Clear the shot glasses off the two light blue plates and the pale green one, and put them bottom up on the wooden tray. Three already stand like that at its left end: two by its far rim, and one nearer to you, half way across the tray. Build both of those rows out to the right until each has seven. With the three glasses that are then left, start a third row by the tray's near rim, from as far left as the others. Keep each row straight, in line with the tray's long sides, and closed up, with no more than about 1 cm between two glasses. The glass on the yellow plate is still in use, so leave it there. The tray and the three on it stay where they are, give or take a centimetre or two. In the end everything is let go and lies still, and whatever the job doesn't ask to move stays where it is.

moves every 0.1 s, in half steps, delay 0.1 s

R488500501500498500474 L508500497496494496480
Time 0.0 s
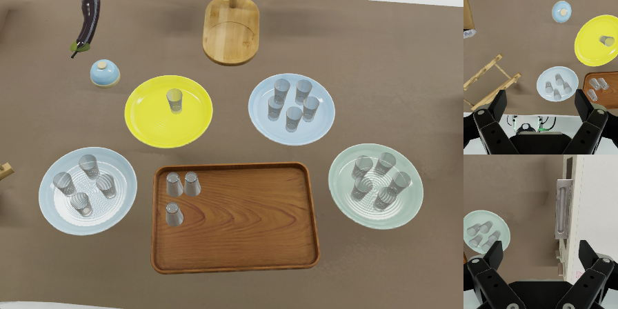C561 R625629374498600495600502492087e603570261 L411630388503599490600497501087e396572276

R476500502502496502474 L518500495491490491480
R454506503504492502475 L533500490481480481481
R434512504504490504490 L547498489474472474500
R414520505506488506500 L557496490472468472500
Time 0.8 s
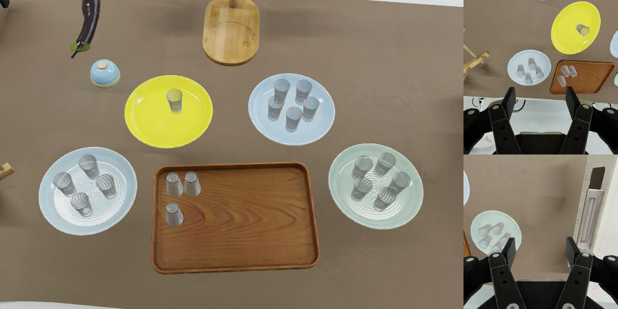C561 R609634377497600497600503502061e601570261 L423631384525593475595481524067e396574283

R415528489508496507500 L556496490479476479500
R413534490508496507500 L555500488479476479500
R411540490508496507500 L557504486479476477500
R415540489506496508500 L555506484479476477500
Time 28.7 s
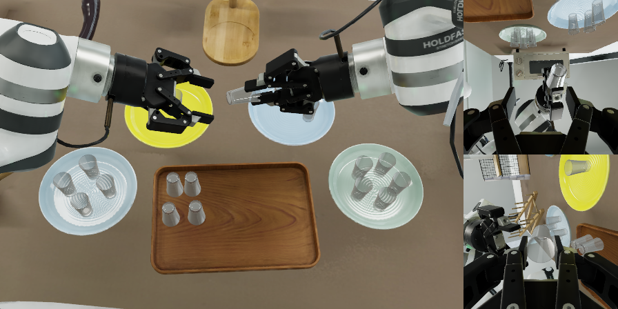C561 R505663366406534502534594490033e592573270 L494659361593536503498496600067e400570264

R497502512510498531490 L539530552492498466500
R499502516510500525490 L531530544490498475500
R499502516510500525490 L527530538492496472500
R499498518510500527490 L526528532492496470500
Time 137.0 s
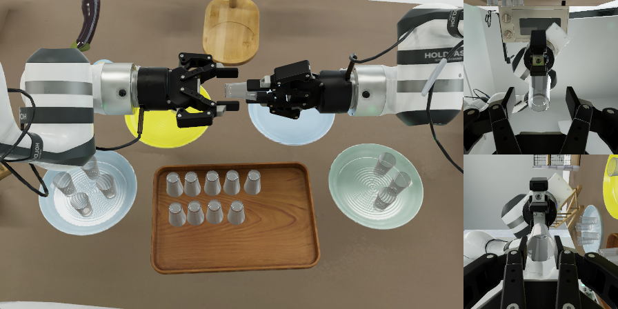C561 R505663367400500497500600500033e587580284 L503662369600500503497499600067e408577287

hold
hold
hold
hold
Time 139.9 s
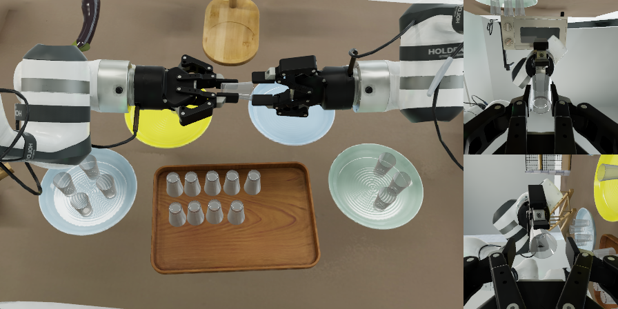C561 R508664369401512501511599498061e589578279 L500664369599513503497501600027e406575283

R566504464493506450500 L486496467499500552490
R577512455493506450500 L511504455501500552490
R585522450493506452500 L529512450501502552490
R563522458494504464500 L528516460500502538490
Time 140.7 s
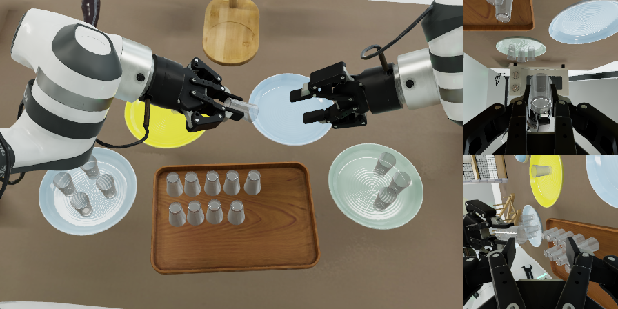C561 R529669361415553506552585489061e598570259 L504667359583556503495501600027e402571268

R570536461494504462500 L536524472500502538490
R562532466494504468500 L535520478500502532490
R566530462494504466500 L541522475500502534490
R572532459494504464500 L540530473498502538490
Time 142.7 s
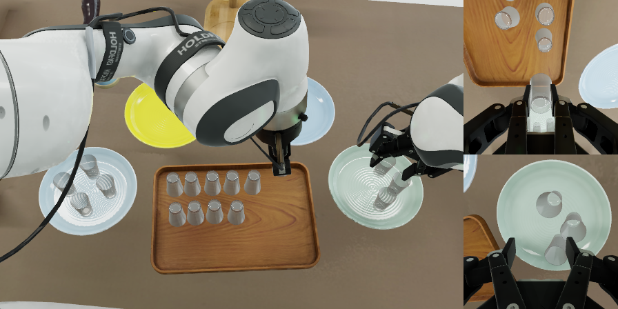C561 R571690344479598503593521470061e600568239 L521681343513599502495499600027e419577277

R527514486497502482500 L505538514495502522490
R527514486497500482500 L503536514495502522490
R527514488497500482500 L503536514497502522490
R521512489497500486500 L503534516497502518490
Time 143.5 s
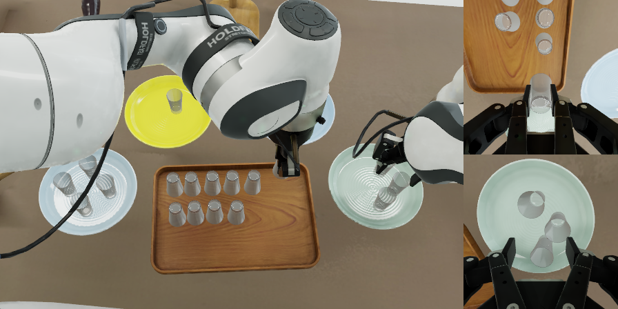C561 R574692342487599503594513468061e599568239 L522684344503600501495499600027e424580281

R512504495498498494500 L501524512499502508490
R508504494498498494500 L505518508
R506504494 L504510504
R502502496
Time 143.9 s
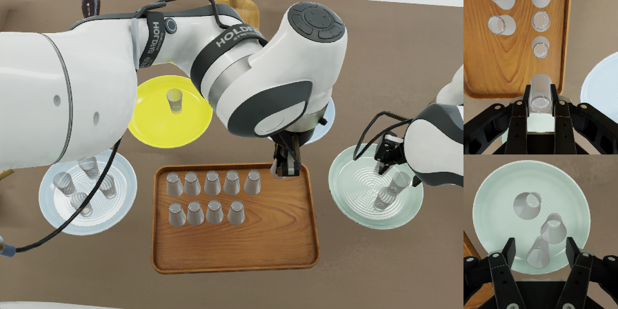C561 R576693342490599502594510469061e598568239 L522687345500600500496500600027e426582283

L498496500
L496492498
L496494498
L494496496
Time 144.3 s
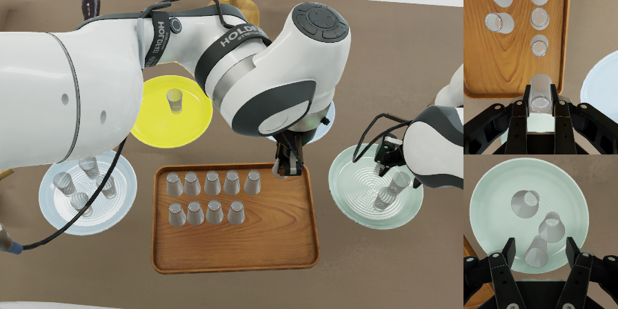C561 R576693342490600502595510469061e598568239 L523687346500600500496500600027e427582284

L494496496
L494496496
L494496496
L494496496
L494496496
L494498496
L494500496
L494502496
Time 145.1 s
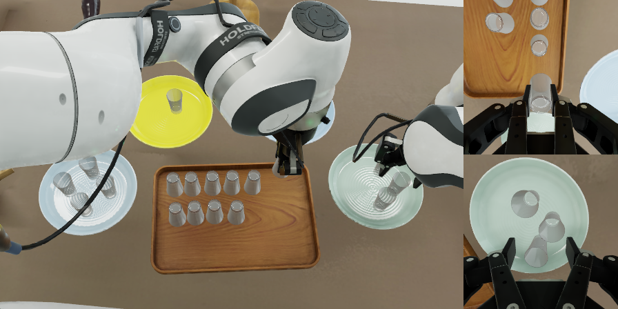C561 R576693342490600502595510469061e598568239 L522687346500600500496500600027e427582283

L496502498
hold
hold
hold
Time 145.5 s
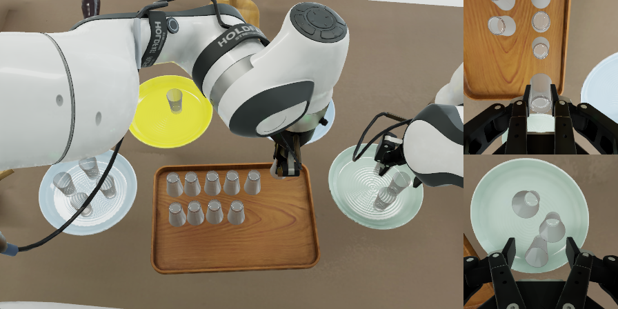C561 R576693342490600502595510469061e598568239 L522687345499600500496500600027e426582283

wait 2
R493504488500502496500 L502516502
R488506477497502492500 L504532502
R482508467497502488500 L504550502
R479510459499502486500 L504564502
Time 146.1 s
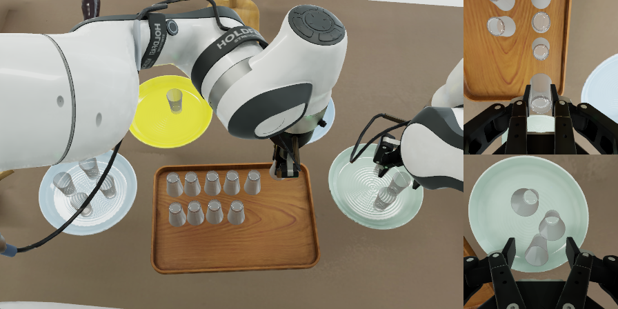C561 R575693340494600500594506468061e598568239 L521689345500600500496500600027e427582283

R481510461499502488500 L506568504
R488508463501502490500 L508568505
R496510472502500494500 L510558507
R503512480 L511548509
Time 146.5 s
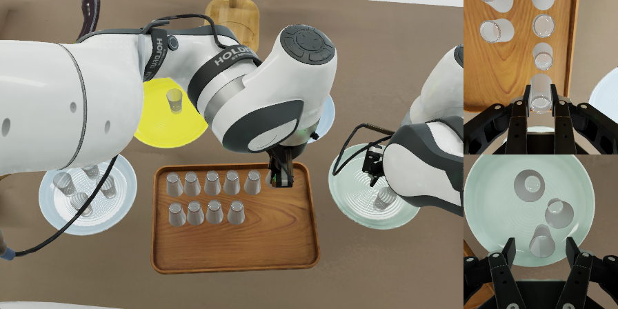C561 R571695337500600499594500467061e597569239 L520697344500600500496500600027e427583284

R505518484 L509538509
R505526488 L507530510e520512503
R503530492 L506522508e518510499
R502532494 L506518506
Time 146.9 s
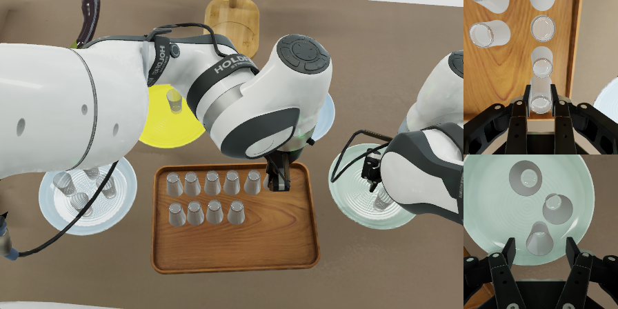C561 R572697335500600498594499467061e596569239 L519700345499600501495499600027e428583285

R500526498 L512514499
R498520500 L512512497
R498516502 L512512497
R496516502 L512512497
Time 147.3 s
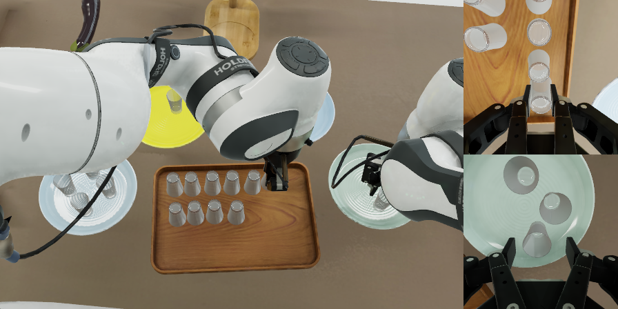C561 R572698334500600499594499467061e596569239 L518701346499600502495498600027e429583284

R496516502 L514510497
R496516502 L514510497
R498514500502500500460 L514510495
R500510500500500500460 L512510497
R500504500500500500460 L508508499
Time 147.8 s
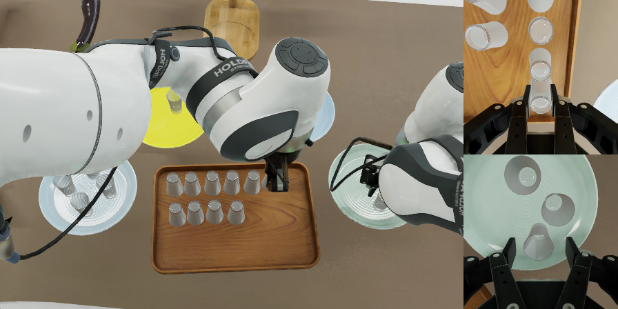C561 R572700335500600500594500467045e596568240 L519701345500600501495499600027e429584284

R500500502500500500460 L506506502
R500498502500500500467 L506502504
R500498500500500500467 L504498504
R500498500500500500467 L504496504
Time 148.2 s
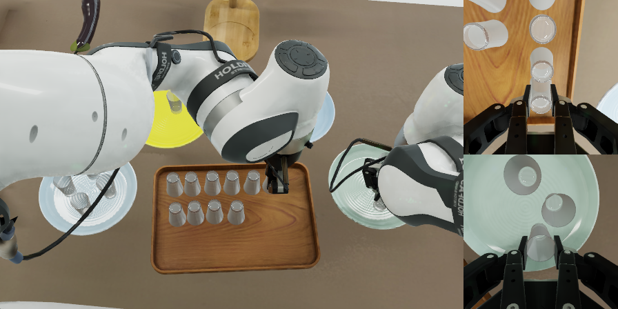C561 R572700335500600500594500467033e596568240 L519702345500600500496500600027e430584284

L504496504
hold
hold
hold
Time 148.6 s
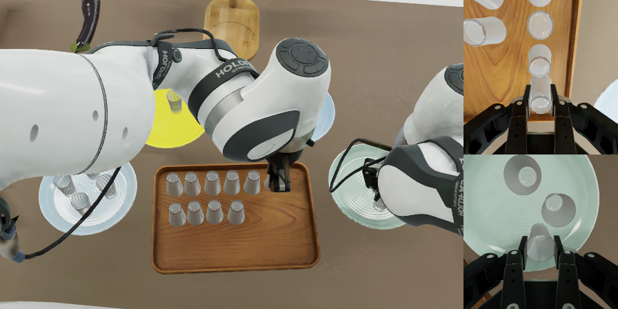C561 R572700335500600500594500467033e596568240 L520702345500600501496499600027e430584284

R500482500 L498500498498500500524
R500466500 L498500498498500500524
R500436500502500506490 L496490498498500500524
R500410498503498514490 L496478498500500502515
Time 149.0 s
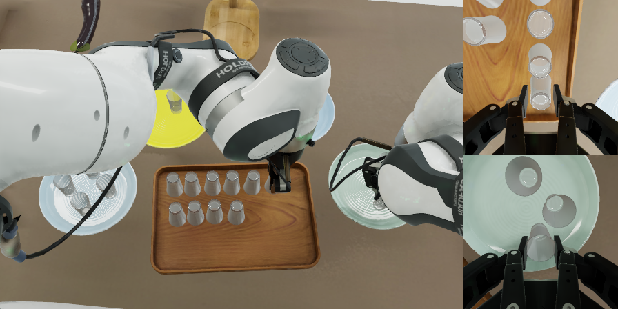C561 R572699335500600500594500467033e596569238 L520702345500600500496500600049e430584285

R502414494503498514490 L496478500
R488402495504494530490 L498462498501500492500
R470396498505490542490 L496446498501500484500
R444386508505488552490 L494430496502500468500
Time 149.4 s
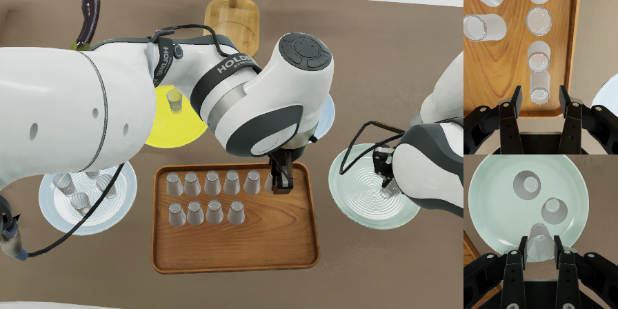C561 R572688337493600503594508467033e599569232 L522699346502600499496501600051e429583284

R427378517506486556490 L488418497503500456500
R411394524505486554490 L476420502505500454516
R404410528505486550490 L466428504505498458516
R406428528505486546490 L464438506506498464515
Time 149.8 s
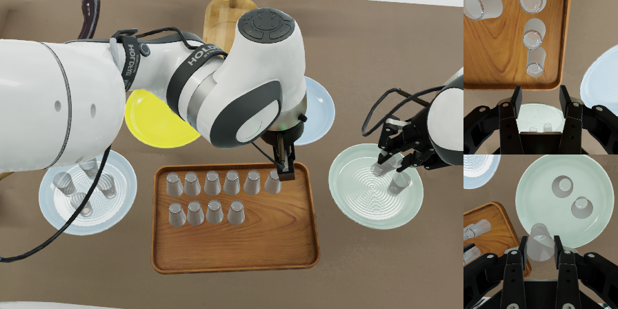C561 R564673342470595506591530471033e603570228 L525688349525597499496502600065e423580281

R404444532505486546490 L461442521506498464500
R400454538505486546490 L458444533506498462500
R410466540503486542490 L456450537508498465500
R411478548505486540490 L443450542508498467500
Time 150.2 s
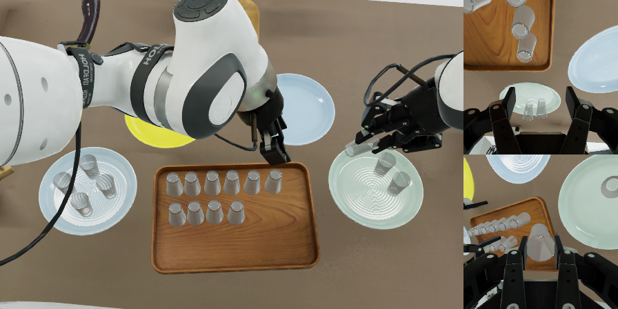C561 R552666346452588507584548476033e605569231 L522680355545590499497503600067e417576278

R409486554505488542490 L437448542508498467500
R411492554507488540490 L434448538506498468500
R411494556507490540490 L420450533506498468500
R410492558509490542490 L409454526506498468500
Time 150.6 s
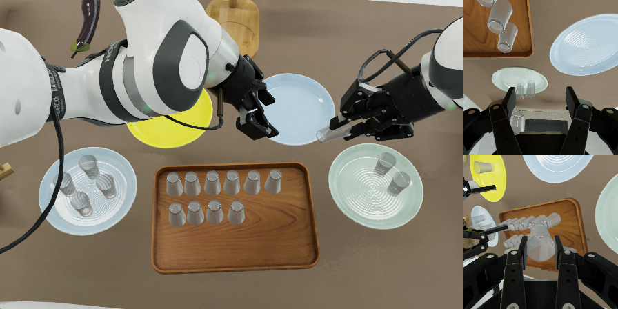C561 R540665351437578506576562480033e604569240 L517674364561579501497501600067e412575277

R413490556509490540490 L409458516504498470500
R412488560509490540490 L404460506504498468500
R408486562509490542490 L402462498502498466500
R413484556509490540490 L409470490502500470500
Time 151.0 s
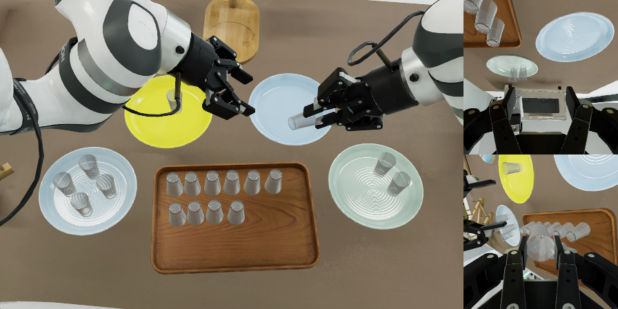C561 R529666358425566506564575484033e600569251 L506668370575566502497500600067e407573276

R409486554509490542490 L421474481502500468500
R405484550511490545490 L434478476502498464500
R417482543511490539490 L450484471500498470500
R422484541513490541490 L466490470500498466500
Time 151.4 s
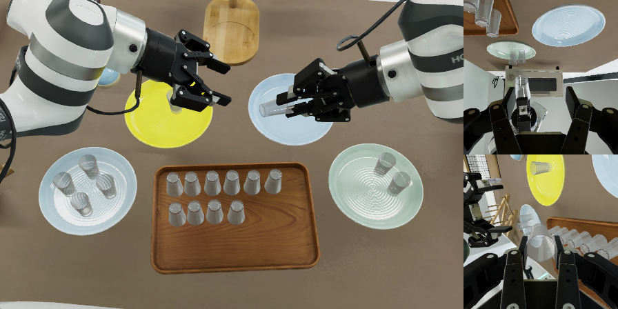C561 R517666363414551504550586487033e595571261 L498664372586550502498500600067e403572275

R428480539513492543490 L482492471500498464500
R440478532513494539490 L488496475500498470500
R452480527513494539490 L501504478500498472500
R459478523513494539490 L511510483498500472500
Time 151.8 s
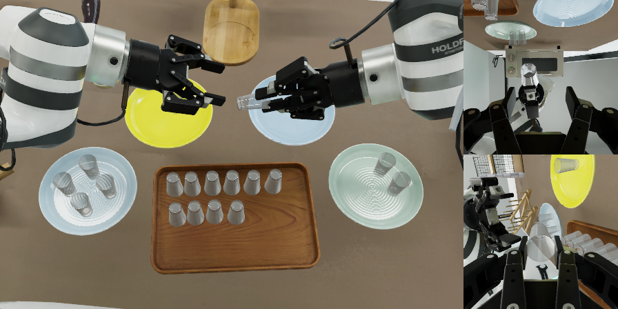C561 R509666365407536501536593491033e591573269 L497661370594533503497499600067e403573276

R467476522513496539490 L517514487498500472500
R477476523512498529490 L509520489497500482500
R488476525512498529490 L505522492497500482500
R492472525514498533490 L506516494497498478500
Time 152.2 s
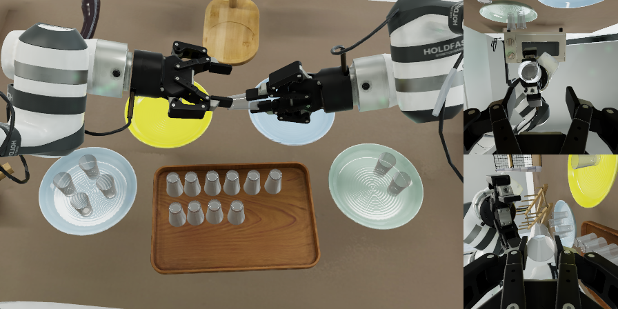C561 R506666365403524498524597492033e589575275 L501661369598520502498499600067e404574280

R493472522514498537490 L508510494498498474500
R498478524514500533490 L503516492497500478500
R498480526514502533490 L503518492497500480500
R496478526514502533490 L505516492497500480500
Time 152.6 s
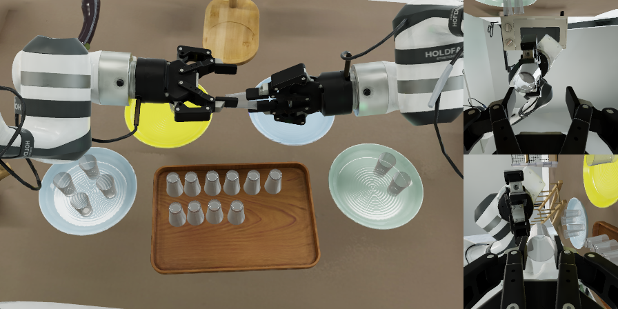C561 R506666364401511496512599495033e588578279 L503661369600506502498498600067e406576284

R494478524512502525490 L503514492497500486500
R496478524511502519490 L499514492495500492500
R496478526511504513490 L496514494
R496474524511504511490 L496510494
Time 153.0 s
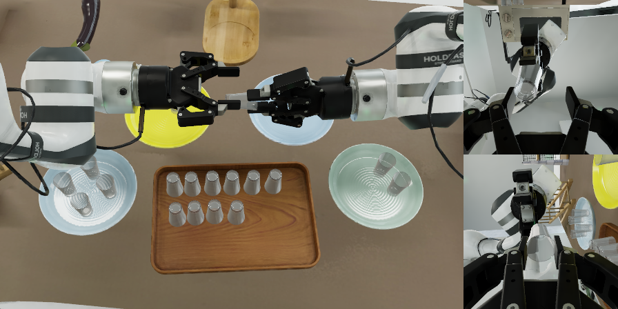C561 R505666364400505495505600495033e587580283 L504661369600499502498498600067e408577287

R496472524511506511490 L496508494
R495474522511504511490 L496510494
R497482516509504509490 L495510492
R499490512506502506490 L497510492
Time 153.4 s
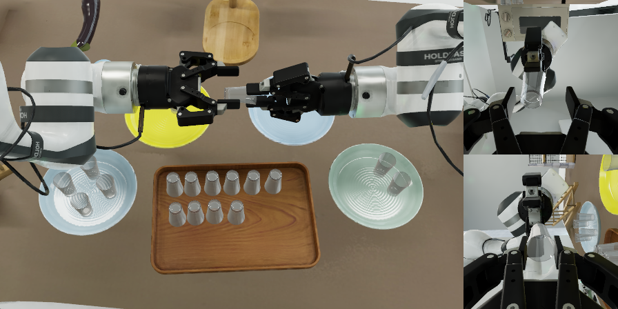C561 R505663367400501497501600499033e587580283 L504661369600499503497498600067e408578288

R500498506 L497508492
L497504492
L498502494
L498500496
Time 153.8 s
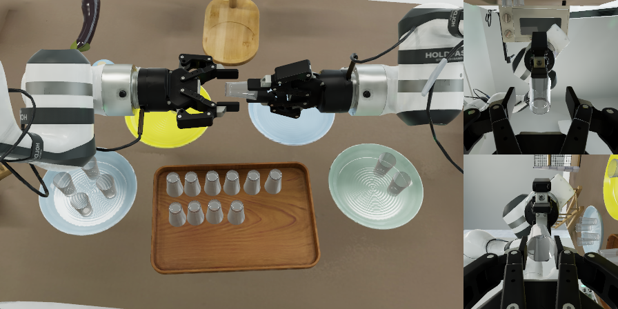C561 R505663368400500498500600500033e587580284 L503663369600499503497500600067e408578288

hold
L500496498
L500496498
L500496498
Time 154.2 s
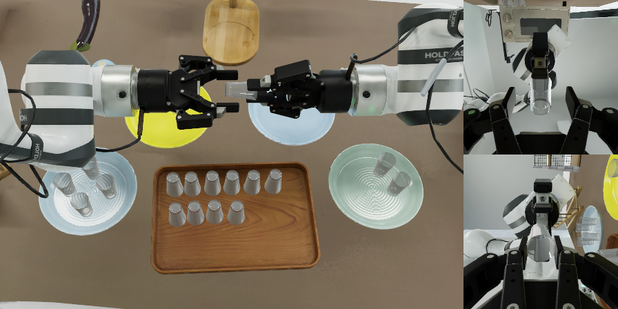C561 R505663367400500497500600500033e587580284 L503663369600499503497500600067e408578288

L500496498
L500496498
L500496498
L498496498
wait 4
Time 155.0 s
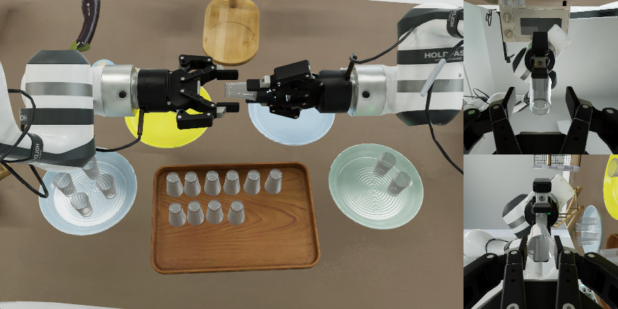C561 R505663367400500497500600500033e587580284 L504662369600499503497500600067e408578288

hold
hold
L498504498
L500504498
hold
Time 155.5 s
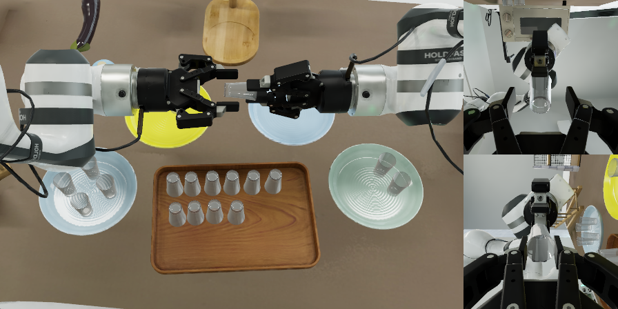C561 R505663367400500497500600500033e587580284 L503662368600499503497500600067e407577287

hold
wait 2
L500500498502500500460
L500500498502500500460
L500500498502500500460
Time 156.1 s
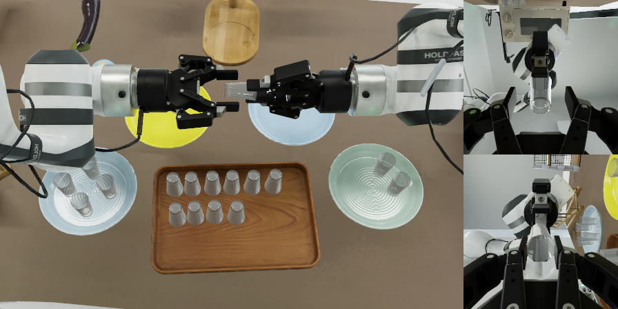C561 R505663367400500497500600500033e587580284 L503662368600499503497500600048e407577287

L500500500502500500460
L500500500502500500468
L500500500502500500473
L500500500502500500473
